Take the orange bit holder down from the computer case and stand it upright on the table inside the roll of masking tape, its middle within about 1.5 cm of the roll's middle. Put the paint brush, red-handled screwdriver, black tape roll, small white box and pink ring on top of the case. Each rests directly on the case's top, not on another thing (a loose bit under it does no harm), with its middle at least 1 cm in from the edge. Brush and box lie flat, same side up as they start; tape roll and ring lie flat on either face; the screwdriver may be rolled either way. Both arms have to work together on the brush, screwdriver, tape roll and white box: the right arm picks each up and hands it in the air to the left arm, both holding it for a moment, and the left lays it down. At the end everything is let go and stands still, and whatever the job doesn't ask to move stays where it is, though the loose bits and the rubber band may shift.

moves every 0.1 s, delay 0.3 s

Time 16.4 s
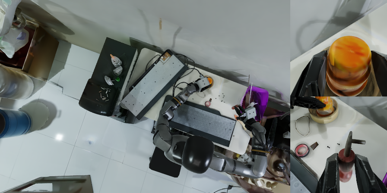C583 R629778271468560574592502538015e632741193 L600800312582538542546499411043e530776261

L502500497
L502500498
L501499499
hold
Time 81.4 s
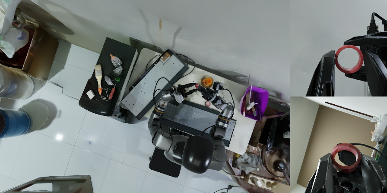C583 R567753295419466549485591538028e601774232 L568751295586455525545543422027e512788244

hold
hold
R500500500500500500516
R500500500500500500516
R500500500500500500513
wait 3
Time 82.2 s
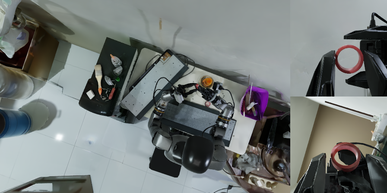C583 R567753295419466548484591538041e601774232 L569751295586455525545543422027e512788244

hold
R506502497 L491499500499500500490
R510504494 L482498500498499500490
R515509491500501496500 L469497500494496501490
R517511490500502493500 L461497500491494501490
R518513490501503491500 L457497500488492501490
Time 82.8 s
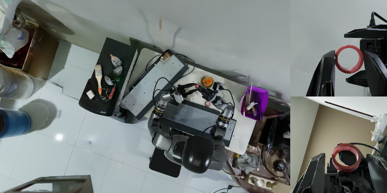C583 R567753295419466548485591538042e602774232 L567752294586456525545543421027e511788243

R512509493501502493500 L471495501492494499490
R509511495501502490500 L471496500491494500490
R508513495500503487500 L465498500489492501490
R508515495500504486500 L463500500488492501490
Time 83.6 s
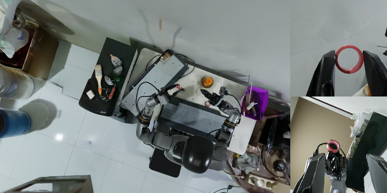C583 R575760290417482552504592539042e608775227 L546753294583469546554527420027e495785232

R509514496500504485500 L459499500488490502490
R507511496500503487500 L462499500489490502490
R509513496500504486500 L460498499488489502490
R511516495500505485500 L458499498487488502490
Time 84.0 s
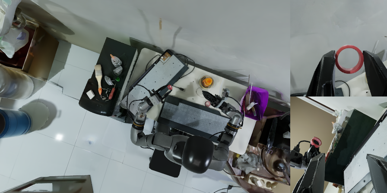C583 R578766289417497556522590538042e612774223 L533754294579479558561517423027e488780225

R510514496500504487500 L466499498490491501490
R510514496500504487505 L465498497490490501490
R511516495500504485505 L460500496487488502490
R510514495500504488500 L465500496488490502490
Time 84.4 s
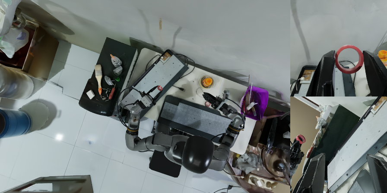C583 R580770287420512559539584537042e614774221 L519755293571494570570506429027e483773217

R510514495500504487500 L464498496489489502490
R512515494500504486500 L460499495487487502490
R514518493500505483500 L455501492484485503490
R514518493500505483500 L454499491485484503490
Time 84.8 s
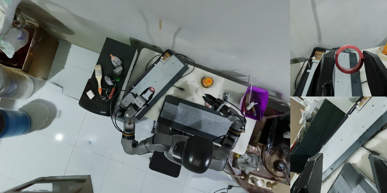C583 R582774285424523561552577536047e615774218 L509756291564506577577498436027e480767213

R514518492500505483500e508498485 L453498490485484503490
R515518492500505483500e508498485 L453498490485484503490
R514517492500505483500 L454498489484483503490
R513516493501504484500 L454498488484483503490
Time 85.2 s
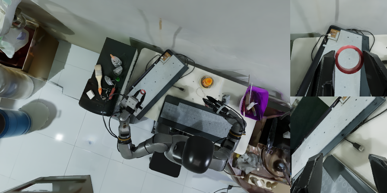C583 R586780283432536564567566534047e617775214 L495758288551525582586491450027e477759208

R515517492501505484500 L457497488485483503490e497478500
R515516493501505484500 L459497488486484502490e497480501
R514515493501505485500 L460498487487484503490
R515514493500505485500 L459499486486484504490
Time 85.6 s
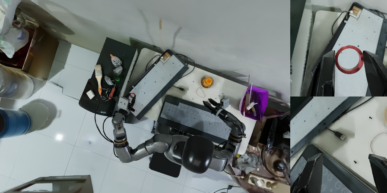C583 R589785279442548565579552532047e619774210 L481760284535545582594486468027e476750206

R515515492500505485500 L461498486487484504490
R515515492500504485500 L461497487487484503490
R516516492500504485500 L461497486487484503490
R516515492501505485500 L461497485486484504490
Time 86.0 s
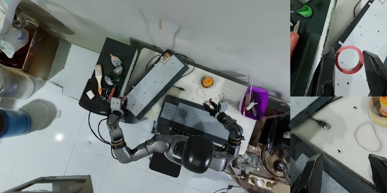C583 R591790277452557567587538530047e619775206 L470762280520562576598485487027e475743207

R516515492501505485500 L461497484487483504490
R515513492501504485500 L463497485488484504490
R513509495500504489500 L473495489493488502490
R512508495500503491500 L476495491494490502490
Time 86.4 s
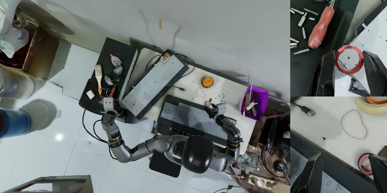C583 R594796273464564568593524527047e619775202 L458763275505576565599489505027e475735210

R512508495500504492500 L478495492494490502490
R511509494500503492500 L478496491494490503490
R511507496501503492500 L481495492496491503490
R510505497500503494500 L485495494497493502490
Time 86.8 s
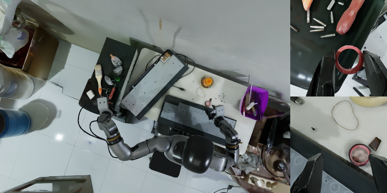C583 R596799271472567569596513526047e619775200 L451764271496584555598493518027e475730213

R510504498500503495500 L486495495498494502490e503489505
R509504497500503495500 L486495494498494502490e503489504
R509505497500503495500 L488495496499495501490
R510505497500503494500 L487495496499494501490
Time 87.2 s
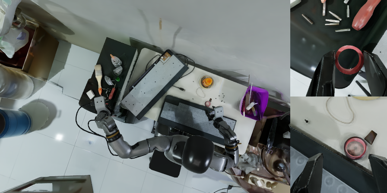C583 R597800270477568569597507525047e619775198 L446765270491587548597497524027e475727217

R509505497500503495500 L487495496498494502490
R509503497500502496500 L489495496499495502490
R508502498500502497500 L491494497500496502490
R508501499500502498500 L493494497501497502490
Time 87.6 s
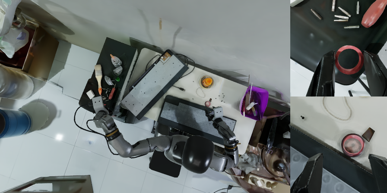C583 R598802269480569569597504524047e619775197 L444765269489589544596498528027e476725219

R507501499500502498500 L493494497501497502490
R507501499500502498500 L493494497502497502490
R507501499 L493494497502497501490
R504500500 L494496498
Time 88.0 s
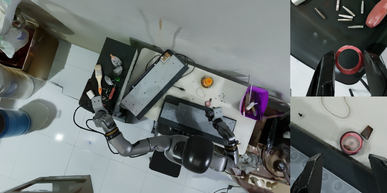C583 R598802269481570569597502524047e619775197 L443765268488590542596499529027e476724220

R502499500 L496497499
hold
hold
hold
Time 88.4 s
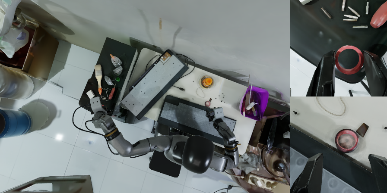C583 R600803269484570569597501523047e619775196 L442764268486589543595499531027e476724219

hold
R499507507495504499500 L500511501
R498513514491507499500 L499520502
R497516512489507499500 L501522502
R499519506489506499500 L501520501
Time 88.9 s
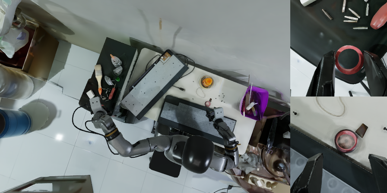C583 R600802269485570570598500522047e618775198 L441764268486589544595499532027e476724219

R499516505491504499500 L501517501
R498513506493503499500 L501515502
R498510505494503499500 L501512501
R497508504495502500500e502496510 L502510502
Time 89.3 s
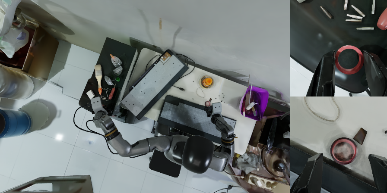C583 R600806274491576564599500513047e615778207 L441770269486589544595500532027e475728219

R498507504497501500500e506494506 L502509502
R496508504 L502508502
R495508506 L503508502
R497505505 L503507502
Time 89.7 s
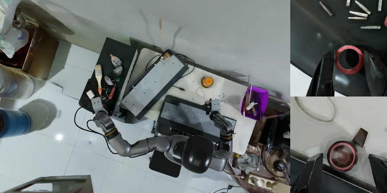C583 R600809276495580559600499510047e613779211 L441774269486589543595500532027e474730218

R499502504500500499460 L503504502500501500514
R500500502500500499460 L503502502500501500514
R499500502500499500467 L503501502500501499511
R499500501500499500467 L503501502
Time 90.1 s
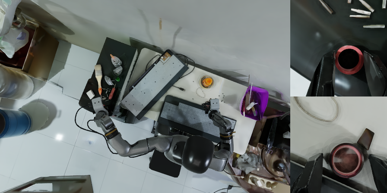C583 R599811277494581558600500509040e614778212 L440776269485589543595500532028e474731218

R500500502500500500467 L503501502
L502500501
hold
hold
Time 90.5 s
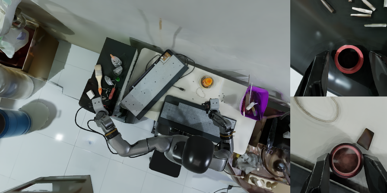C583 R599811277494581558600500510033e614778212 L440776268485589543595500532040e474731218

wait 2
R498484499 L503484497501501500500
R497469498500499502490 L505467495502502500500
R490464499500496508490 L514465498507507500500
R487469499500495512490 L520471502512511500500
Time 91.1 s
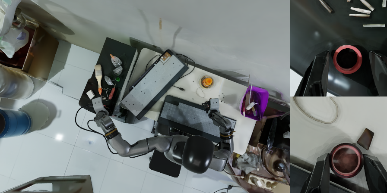C583 R599811278495581558600500509033e614778213 L441776268486589543595500532040e474731217

R483476501500494516490e510489507 L526481505515515499500
R480482502499494519490e515487502 L529487508515517499500
R477484504500493521490 L530489509516518498500
R471484505500492523490 L531490508516518498500
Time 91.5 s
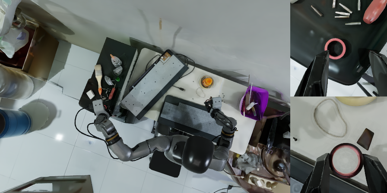C583 R596800279485579559599509513033e612777218 L446766267490585552597496524040e476728212

R476483505500493521490 L531491507516518499500
R478482506500494522490e508491503 L531491506516517499505
R477482505500494522490e508491502 L531491507515518499505
R477482505500494522490 L531491507515518499500
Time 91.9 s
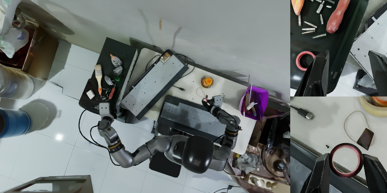C583 R590795280466575557594528519033e615774219 L454762269503575566599491506040e477732205

R474481505499493522490 L531491507515517499500
R476481504499493522490 L531492506515517500500
R476480503498493522490 L532493506515517500500
R477480503498493521490 L532494505515517500500
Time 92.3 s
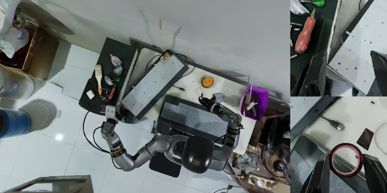C583 R581789283442562554581553526033e617771221 L466758271521558579598489482044e479739199

R477479502497493521490 L533495505515517499500
R477479502496493521490 L533495506515517499500
R476478501495493522490 L534496506515517500500
R476478500495493521490 L534496506515517500500
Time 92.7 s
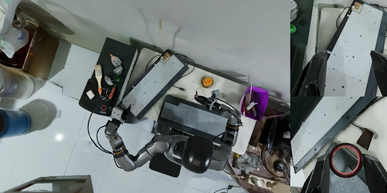C583 R573783284425546547563571530033e615771224 L477756273538541583592493461044e480747197

R476478499495492521490 L535497505515517500500
R476477499495492521490 L536497505515517499500
R477477499495492521490 L537497505515518499500
R477477498494492521490 L537498506515518499500
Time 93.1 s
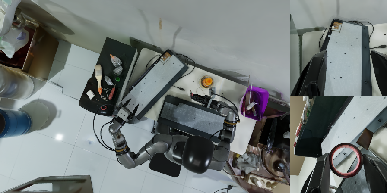C583 R566777285414531540544584530033e612771228 L486754274553526581584499445044e480754198

R477477498494492520490 L537499506515517500500
R477476498494491520490 L538499505515517500500
R477476498494491520490 L538499504515517500500
R478477497493491520490 L538500504515518499500
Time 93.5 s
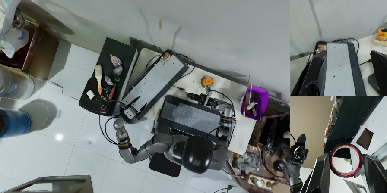C583 R557770286406511531520594527033e608770232 L498752277568509572572509431044e481763203

R478477497493492520490 L538500504515518500500
R479477497493492519490 L536501504514516500500
R486483498495494514490 L525501502509511500500
R490485499496495512490 L522501502508510500500
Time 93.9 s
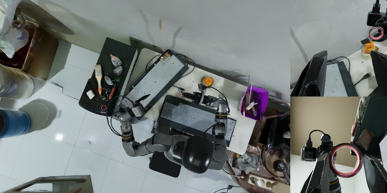C583 R549763286403491522496598521033e602769237 L510751278581495558557523421044e482770210

R490486498497495511490e485497506 L521500502507510500500
R488487498497495510490e484497506 L521500502508510500500
R492489498497496508490 L518501500506508501500
R497492500498498505490 L514500500505506501500
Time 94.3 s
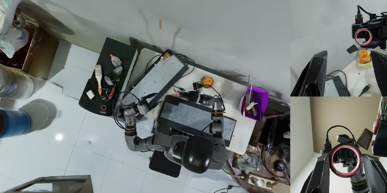C583 R543757286405474517475596512033e597767239 L520751280589486543546534418044e484775217

R495492499499498505490 L512499499504505501500
R494491498499497505490 L512499499505506500500
R494491498499497506490 L513499499505506500500
R494492498499497506490 L513499500505506500500
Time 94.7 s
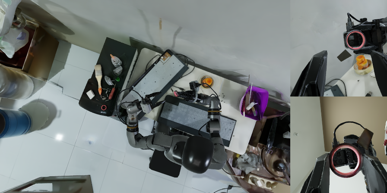C583 R540755286407466515467594508033e593767241 L524752281592483536540539417044e486777222

R493493498499497505490 L512499500504506500500
R495495498500498503490 L509498499503504500500
R498496498 L507498498502503501500
R498496498 L505498498
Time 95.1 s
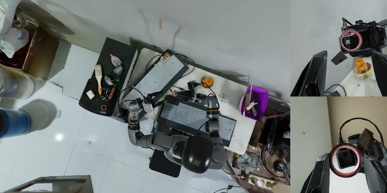C583 R538753285409461513461592505033e592766242 L527752281593481531536542417044e487778224

R499497498 L505498498
R499497499 L505498498
R499497498 L505498498
R499497499 L504498498
R499498499 L503498498
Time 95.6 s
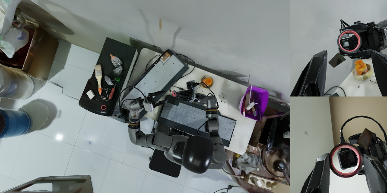C583 R537752285409460512460591505033e591765242 L528752282594481529535543417044e487779226

R500498499 L502499499
R500498499
hold
hold
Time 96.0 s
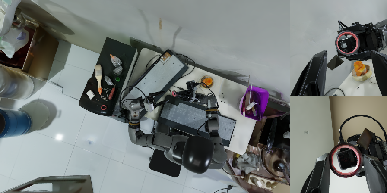C583 R537752285409459512460591505033e591765242 L529751281594481528533544417044e487779226

hold
hold
L508499503
L514499505
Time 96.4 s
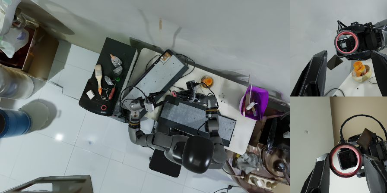C583 R537751285409459512460591505033e591765242 L529751281594481527533544417044e487779226

L515500505
L513501504
L511500504
L510500504
L507500503
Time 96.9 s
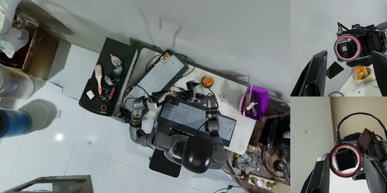C583 R537751285409459512459591505033e591765242 L533751282594481527533545417044e488779228

L506500502
L507499502
L508499503
L507499503
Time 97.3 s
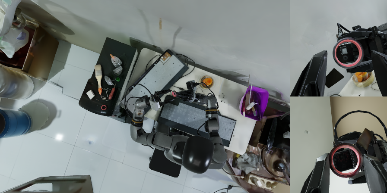C583 R537751285410459512459591505033e591765242 L536751283594481527533545417044e488779230

L504500502
L502501501
L500501501500499499460
L500500501500499499460
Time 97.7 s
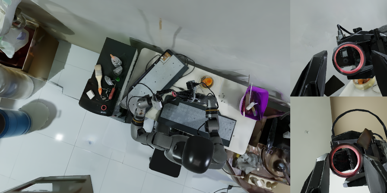C583 R537751285410459512459591505033e591765242 L539750284594481527533545417044e489780231

L500500501500499499468
L500500501500500500468
L500500501500500500468
hold
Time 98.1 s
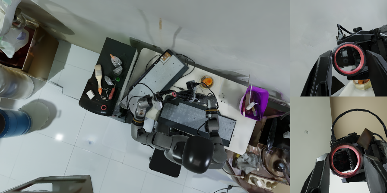C583 R537752285409459512460591505033e591765242 L539750284594481527533545417033e489780231

hold
hold
hold
R500500500500500500516
R500500500500500500516
R500500500500500500513
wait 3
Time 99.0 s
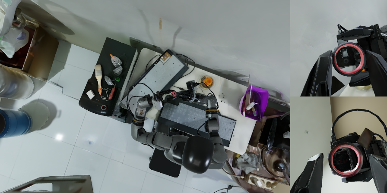C583 R537751285410459512459591505047e591765242 L539750284594481527533545417033e489780231

hold
R507503499 L491497498499499500490
R515507499 L482494497498498500490
R522510497 L470494496494494500490
R525513496 L462495496490489500490
R518510496 L470496497492491499490
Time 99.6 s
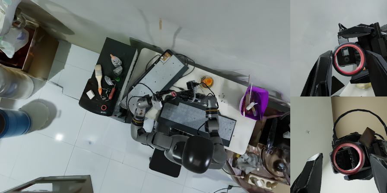C583 R538751285410458512458591505048e592765242 L537750284594482528534545417033e488779230

R516508496 L473496496492490499490
R517506496 L472498497490489500490
R521508496 L466501497487486501490
R521507495 L465499497488485501490
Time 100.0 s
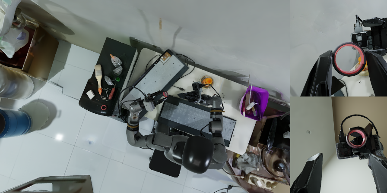C583 R546754284410458512458591505048e596766241 L527750283591486539542537417033e484776224

R516506496 L465499497488485501490
R512505497 L465500497488485501490
R506504498 L464500497487485500490
R503504499 L463501497487484500490
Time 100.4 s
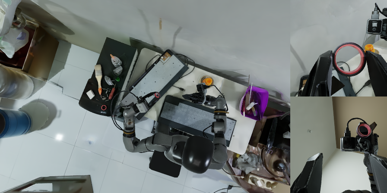C583 R553755282410458512458591505048e601765240 L515751283583495556555525420033e481771215

R501503500e506497500 L462501497487484500490
R501502501e507496500 L462501497487484501490
R501500501 L462502497487484501490
L462502496487484500490
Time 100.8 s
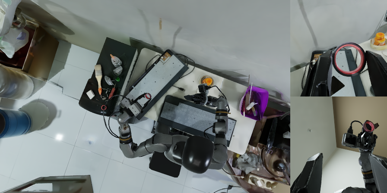C583 R555756281410458511458591505048e602765239 L503752282572507569568513428033e480765208

R502500502 L462502496488483500490
R502500501 L461502496487483500490
L461503495487483501490
L461503495487482501490
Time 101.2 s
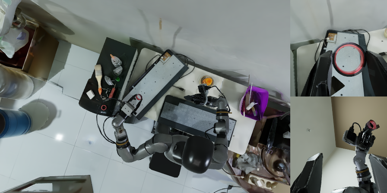C583 R555756281410458511459591505048e603764239 L491753281558521579580503440033e479758204

L461503494488482501490
L461502494488482501490
L460503494488482501490
L460503494487481501490
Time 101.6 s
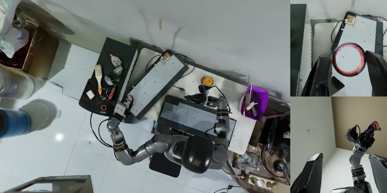C583 R555756281410459511459591505048e604764239 L479756280542535584590496457033e478752203

L460503493487481500490
L460503492488481501490
L460503492488481501490
L459503491488480501490
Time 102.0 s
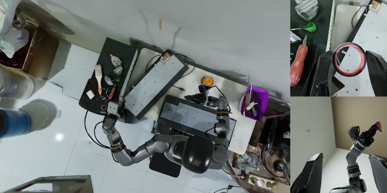C583 R555757281410459511459591505048e604764239 L467758278525549583597492476033e476745204

L458503491487480501490
L457504490488480501490
L458504490488480502490e497488519
L460503489489480502490
